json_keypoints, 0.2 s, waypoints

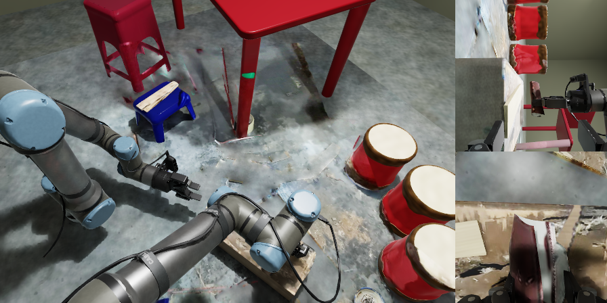R 542 -245 142, 0 0 -100, 43 -90 0, 51. L 401 57 141, 65 -76 1, 0 1 100, 76. Camera 260 -400 1034, 29 51 -81, 87 -49 0
{"right": {"points": [542.0, -244.5, 261.7, 526.4, -212.7, 141.7, 557.2, -276.5, 141.8]}, "left": {"points": [323.9, 148.8, 140.9, 401.3, 57.4, 189.7, 401.4, 56.9, 93.2]}}

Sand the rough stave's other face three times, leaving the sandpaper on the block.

{"right": {"points": [543.1, -253.4, 258.7, 536.4, -239.4, 138.7, 549.7, -267.7, 138.7]}, "left": {"points": [323.8, 149.7, 147.2, 402.1, 58.6, 195.0, 402.3, 59.0, 98.7]}}
